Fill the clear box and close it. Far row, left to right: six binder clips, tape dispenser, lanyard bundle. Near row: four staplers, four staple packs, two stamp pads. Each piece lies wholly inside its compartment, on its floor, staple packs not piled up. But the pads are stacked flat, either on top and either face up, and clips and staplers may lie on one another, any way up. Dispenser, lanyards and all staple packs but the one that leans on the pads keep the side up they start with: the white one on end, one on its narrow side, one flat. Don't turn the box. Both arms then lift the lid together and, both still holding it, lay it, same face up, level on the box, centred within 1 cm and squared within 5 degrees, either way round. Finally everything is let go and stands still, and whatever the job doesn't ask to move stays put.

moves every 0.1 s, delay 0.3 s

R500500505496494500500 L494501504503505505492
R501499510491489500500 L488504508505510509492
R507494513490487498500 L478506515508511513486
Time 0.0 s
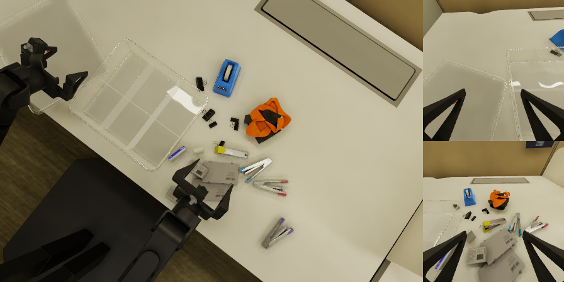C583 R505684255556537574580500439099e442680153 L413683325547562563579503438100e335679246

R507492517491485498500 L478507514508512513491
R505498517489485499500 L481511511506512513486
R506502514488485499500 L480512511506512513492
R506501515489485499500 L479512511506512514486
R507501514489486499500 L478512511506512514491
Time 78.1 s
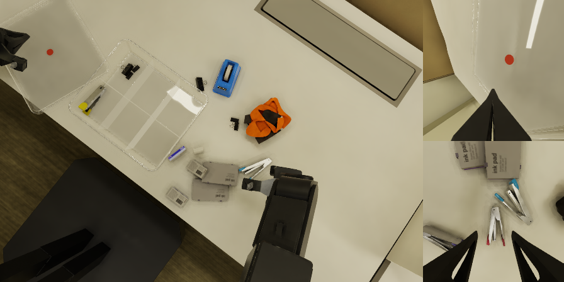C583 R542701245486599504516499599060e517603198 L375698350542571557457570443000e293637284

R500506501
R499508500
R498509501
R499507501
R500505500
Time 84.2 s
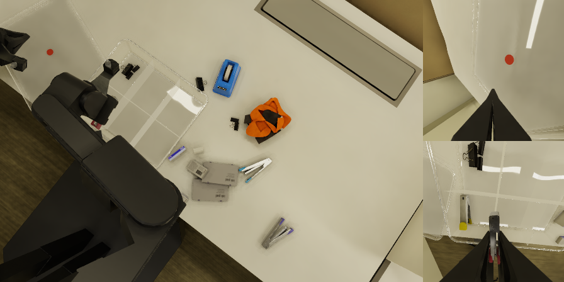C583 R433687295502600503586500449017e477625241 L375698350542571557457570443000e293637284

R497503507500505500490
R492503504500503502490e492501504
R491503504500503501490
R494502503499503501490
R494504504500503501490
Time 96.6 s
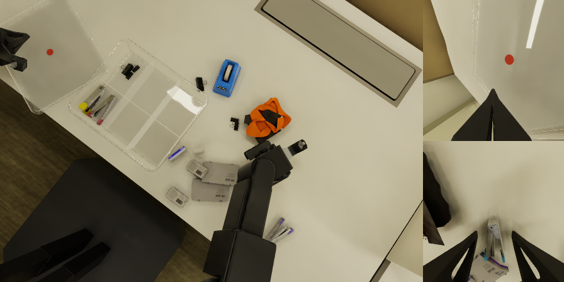C583 R537707259500600500548500412060e511624197 L375698350542571557457570443000e293637284

hold
R500500500500500500460
R500500500500500499460
R500500500500500500462
R499500500500499500482
R500500500500500500490
R500500499500500500491
R500500500500499500491
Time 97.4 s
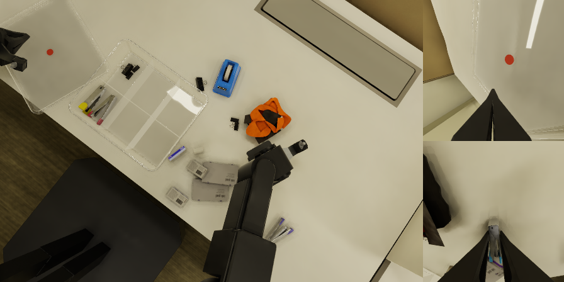C583 R537707259501600500548500412019e511624197 L375698350542571557457570443000e293637284

R499489499
R500478499
R495467505
R492461509502497498490
R482463519503494497490
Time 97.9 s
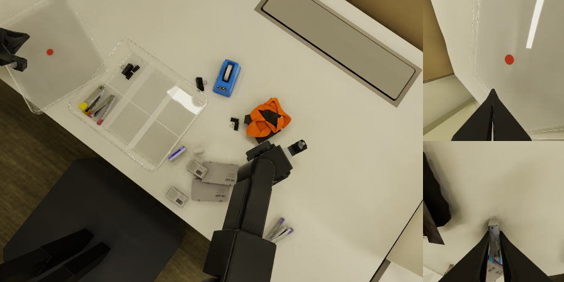C583 R535707259499600499548500412018e512624196 L375698350542571557457570443000e293637284

R473472522504493497490
R469480520503492497490
R468482519502492497490
R467482521502492498490
R465480523503492498490
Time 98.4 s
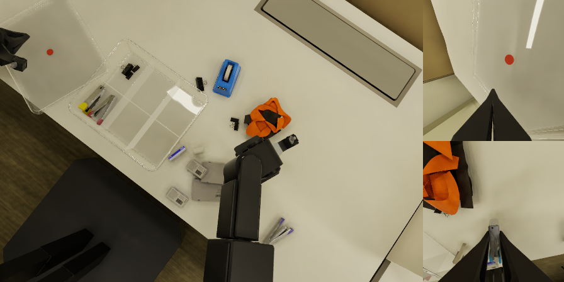C583 R525696262499600500550501413018e513620195 L375698350542571557457570443000e293637284

R467478523503492497490
R468478523503492497490
R468478522503493497490
R468479522503493498490
R468480521503492498490
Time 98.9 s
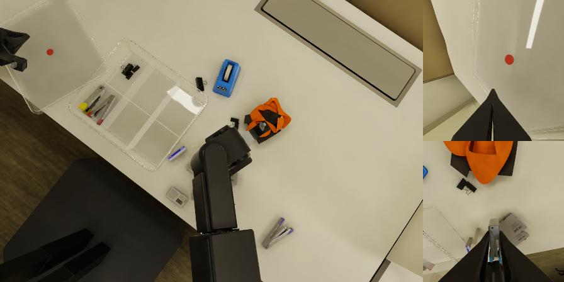C583 R510692267500600500556500417018e512621199 L375698350542571557457570443000e293637284

R468481521503493497490
R467483521503493497490
R466485521504492497490
R467487520503492497490
R468489519503493498490
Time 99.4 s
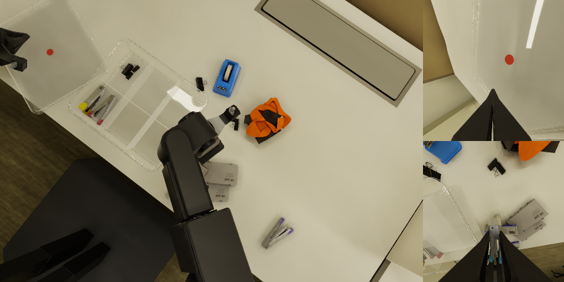C583 R494688274501600501561500421018e509621207 L375698350542571557457570443000e293637284

R469489521503493497490
R468489520503493497490
R467490520503493497490
R468490520504494497490
R469490520504494497490
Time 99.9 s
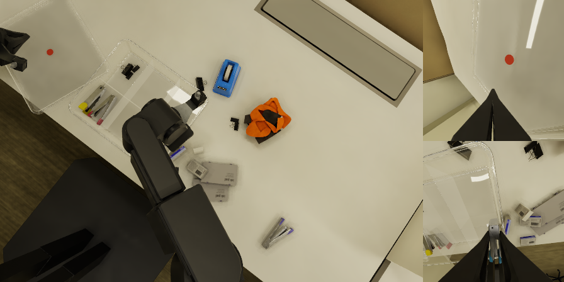C583 R475687281501600502569501427018e501622218 L375698350542571557457570443000e293637284

R469491519503494497490
R469492518502494497490
R470492519503494497490
R474492520503495497490
R476493520502496497490
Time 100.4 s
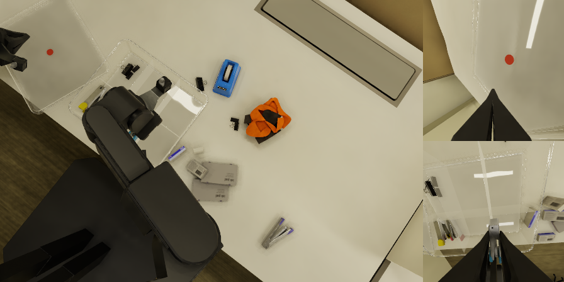C583 R459686287501600504574502433018e493624228 L375698350542571557457570443000e293637284

R475494520502496496490
R475494520503496496490
R488493515503498496490
R492494513502499497490
R493495513502499496490
